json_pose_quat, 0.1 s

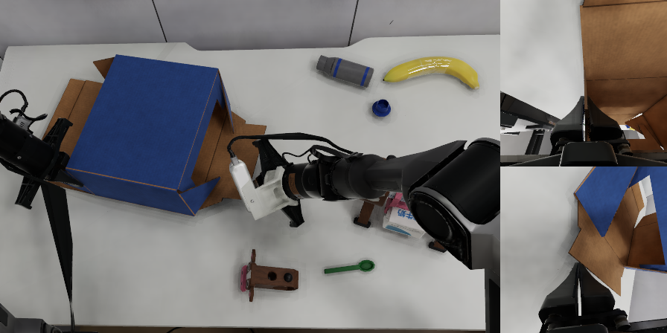R 305 15 31, 26 57 -78, 75 39 54, 0. L 303 338 68, -12 -43 -89, 96 -28 0, 2. Camera -11 -21 851, 40 5 -92, 1 -100 -5
{"right": {"position": [0.305, 0.015, 0.031], "rotation": [0.021, -0.442, -0.832, -0.334], "gripper": 0.000}, "left": {"position": [0.303, 0.338, 0.068], "rotation": [0.138, 0.777, 0.586, -0.184], "gripper": 0.002}}

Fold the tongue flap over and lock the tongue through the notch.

{"right": {"position": [0.307, 0.029, 0.058], "rotation": [0.018, -0.431, -0.835, -0.341]}, "left": {"position": [0.304, 0.338, 0.067], "rotation": [0.126, 0.779, 0.589, -0.174], "gripper": 0.000}}
